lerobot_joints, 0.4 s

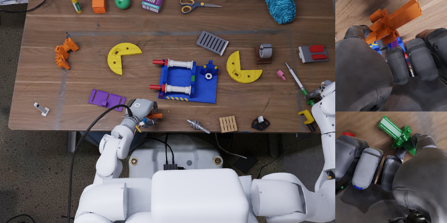R joints -66 -54 8 -100 -29 -48 53, 418 -563 20, -18 31 -93, -31 88 35, 17, tips -54 -155 227, -53 -179 227, -25 -142 130, -7 -150 124, 12 -154 121. L joints 94 22 6 -143 67 5 -35, 337 93 75, 1 -26 -97, 100 6 -1, 17, tips -51 152 225, -52 178 226, -20 146 129, -1 148 123, 18 153 118. Camera -14 54 1279, 29 -1 -96, -2 -100 0
{"right_j1.pos": -66.3, "right_j2.pos": -54.2, "right_j3.pos": 8.0, "right_j4.pos": -100.0, "right_j5.pos": -29.2, "right_j6.pos": -48.3, "right_j7.pos": 52.8, "right_grip.pos": 18, "right_thumb_x.pos": -54.1, "right_thumb_y.pos": -155.1, "right_thumb_z.pos": 227.2, "right_index_x.pos": -53.2, "right_index_y.pos": -179.4, "right_index_z.pos": 227.4, "right_middle_x.pos": -25.3, "right_middle_y.pos": -141.9, "right_middle_z.pos": 130.5, "right_ring_x.pos": -7.0, "right_ring_y.pos": -150.5, "right_ring_z.pos": 123.6, "right_little_x.pos": 12.2, "right_little_y.pos": -154.5, "right_little_z.pos": 120.9, "left_j1.pos": 94.4, "left_j2.pos": 22.2, "left_j3.pos": 6.1, "left_j4.pos": -142.8, "left_j5.pos": 67.0, "left_j6.pos": 4.7, "left_j7.pos": -34.8, "left_grip.pos": 18, "left_thumb_x.pos": -50.5, "left_thumb_y.pos": 151.8, "left_thumb_z.pos": 224.5, "left_index_x.pos": -51.8, "left_index_y.pos": 178.2, "left_index_z.pos": 225.6, "left_middle_x.pos": -20.4, "left_middle_y.pos": 145.6, "left_middle_z.pos": 129.1, "left_ring_x.pos": -1.0, "left_ring_y.pos": 148.5, "left_ring_z.pos": 123.3, "left_little_x.pos": 18.1, "left_little_y.pos": 153.2, "left_little_z.pos": 118.4}

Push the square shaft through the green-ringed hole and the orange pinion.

{"right_j1.pos": -67.5, "right_j2.pos": -57.5, "right_j3.pos": 11.0, "right_j4.pos": -104.0, "right_j5.pos": -29.0, "right_j6.pos": -50.9, "right_j7.pos": 57.2, "right_grip.pos": 0, "right_thumb_x.pos": -54.1, "right_thumb_y.pos": -155.1, "right_thumb_z.pos": 227.2, "right_index_x.pos": -53.2, "right_index_y.pos": -179.4, "right_index_z.pos": 227.3, "right_middle_x.pos": -25.3, "right_middle_y.pos": -141.9, "right_middle_z.pos": 130.5, "right_ring_x.pos": -7.0, "right_ring_y.pos": -150.5, "right_ring_z.pos": 123.6, "right_little_x.pos": 12.2, "right_little_y.pos": -154.5, "right_little_z.pos": 120.9, "left_j1.pos": 94.4, "left_j2.pos": 22.2, "left_j3.pos": 6.1, "left_j4.pos": -142.8, "left_j5.pos": 67.0, "left_j6.pos": 4.7, "left_j7.pos": -34.8, "left_grip.pos": 0, "left_thumb_x.pos": -50.5, "left_thumb_y.pos": 151.8, "left_thumb_z.pos": 224.5, "left_index_x.pos": -51.8, "left_index_y.pos": 178.0, "left_index_z.pos": 225.5, "left_middle_x.pos": -20.4, "left_middle_y.pos": 145.6, "left_middle_z.pos": 129.1, "left_ring_x.pos": -1.0, "left_ring_y.pos": 148.5, "left_ring_z.pos": 123.3, "left_little_x.pos": 18.1, "left_little_y.pos": 153.2, "left_little_z.pos": 118.4}
